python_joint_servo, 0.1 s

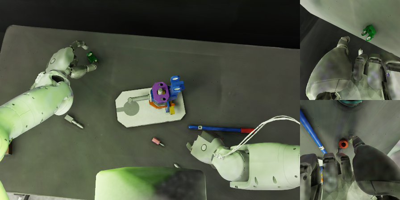R joints 109 -42 -68 118 -117 -6 -27, 305 -176 17, 15 -19 -97, -77 -64 1, 41, tips -54 -65 201, -52 -117 200, -29 -73 101, -9 -77 96, 10 -85 87. L joints 99 -32 -57 68 -15 -35 8, 610 206 91, 38 -55 -74, 83 55 1, 56, tips -51 64 199, -51 132 198, -23 80 98, -2 81 92, 15 86 84. Camera 175 2 1053, 28 0 -96, 0 -100 0
right.servo_j([1.903, -0.726, -1.187, 2.060, -2.041, -0.107, -0.465])
right.gripper.move(0.041)
right.move_thumb(-0.054, -0.065, 0.201)
right.move_index(-0.052, -0.117, 0.200)
right.move_middle(-0.029, -0.073, 0.101)
right.move_ring(-0.009, -0.077, 0.096)
right.move_little(0.010, -0.085, 0.087)
left.servo_j([1.726, -0.553, -0.988, 1.189, -0.254, -0.616, 0.144])
left.gripper.move(0.056)
left.move_thumb(-0.051, 0.064, 0.199)
left.move_index(-0.051, 0.132, 0.198)
left.move_middle(-0.023, 0.080, 0.098)
left.move_ring(-0.002, 0.081, 0.092)
left.move_little(0.015, 0.086, 0.084)

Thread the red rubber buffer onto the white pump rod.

right.servo_j([1.884, -0.758, -1.155, 2.060, -2.063, -0.077, -0.449])
right.gripper.move(0.040)
left.servo_j([1.633, -0.551, -0.937, 1.070, -0.213, -0.581, 0.201])
left.gripper.move(0.055)
